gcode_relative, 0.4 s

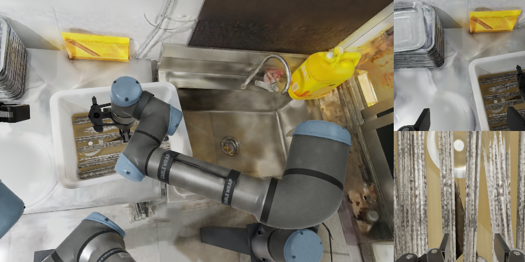R 448 177 59, 0 1 -100, 99 14 0, 54. L 375 424 416, 47 0 -88, -1 -100 -1, 88. Camera 146 196 955, 30 -30 -91, -10 -95 28

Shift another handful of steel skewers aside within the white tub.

T1 G91 G1 X0.0 Y0.2 Z-1.1 A0.0 B0.0 C0.0 S52.3
